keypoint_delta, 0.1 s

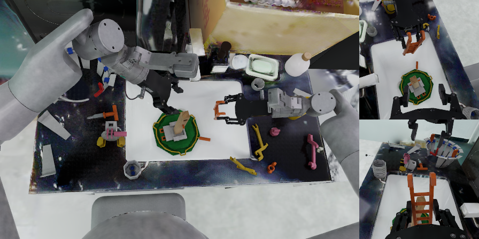R 226 701 261, -94 33 0, -7 -20 98, 36. L 83 638 261, 67 73 -12, -17 -1 -99, 53. Camera 881, 14 94 31, 99 -15 0

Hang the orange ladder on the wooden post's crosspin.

R470523485483443545492461475 L500500500499501496501501504
